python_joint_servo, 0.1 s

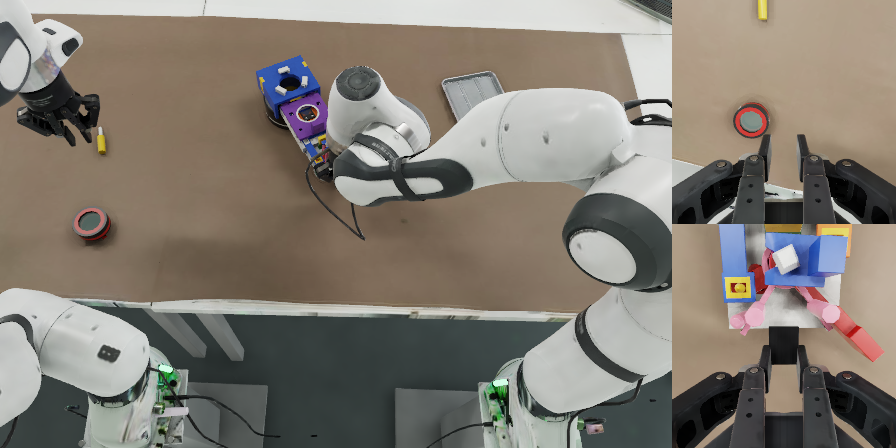R joints 21 8 23 -127 -10 141 25, 407 -8 74, 12 4 -99, 47 -88 2, 24. L joints -21 -37 23 -140 14 106 -19, 367 476 245, 0 0 -100, 28 -96 0, 25. Camera -181 9 1031, 44 0 -90, 3 -100 2
right.servo_j([0.367, 0.136, 0.404, -2.225, -0.181, 2.462, 0.433])
right.gripper.move(0.024)
left.servo_j([-0.369, -0.651, 0.404, -2.452, 0.241, 1.843, -0.331])
left.gripper.move(0.025)

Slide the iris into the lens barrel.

right.servo_j([0.367, 0.157, 0.404, -2.209, -0.186, 2.464, 0.427])
right.gripper.move(0.000)
